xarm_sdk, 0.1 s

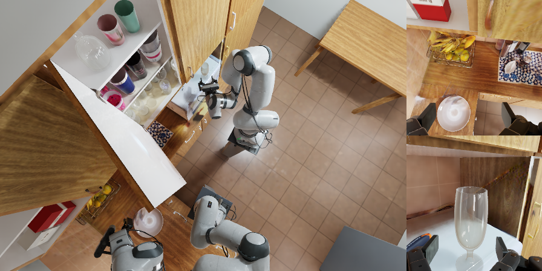R 437 -540 433, 62 -76 -20, -77 -64 0, 80. L 350 519 780, 50 2 -87, 1 -100 -1, 89. Camera 126 84 1785, 9 -16 -98, -88 -48 0
right.set_servo_cartesian([436.5, -540.2, 433.1, -180.0, -78.4, -50.6])
right.set_gripper_position(764)
left.set_servo_cartesian([350.4, 518.7, 780.0, -179.0, -30.0, 0.0])
left.set_gripper_position(850)

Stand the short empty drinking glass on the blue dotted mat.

right.set_servo_cartesian([437.4, -530.6, 434.1, -181.7, -78.1, -48.4])
right.set_gripper_position(761)
